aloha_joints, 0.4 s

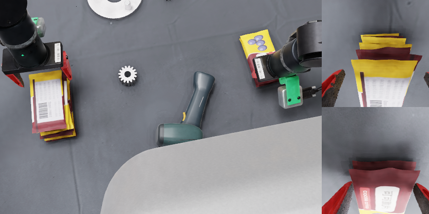R joints 16 133 -60 -37 -79 -104, 405 -251 30, 20 0 -98, -2 100 0, 66. L joints -30 149 -93 3 89 -52, 462 230 96, -17 1 -99, -7 -100 0, 92. Camera 156 57 785, 27 -6 -96, -22 -98 0
[-0.523, 2.597, -1.631, 0.050, 1.548, -0.906, 0.94, 0.274, 2.315, -1.043, -0.651, -1.384, -1.815, 0.67]

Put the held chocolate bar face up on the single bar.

[-0.522, 2.600, -1.640, 0.044, 1.550, -0.906, 0.53, 0.273, 2.316, -1.043, -0.653, -1.384, -1.815, 0.87]
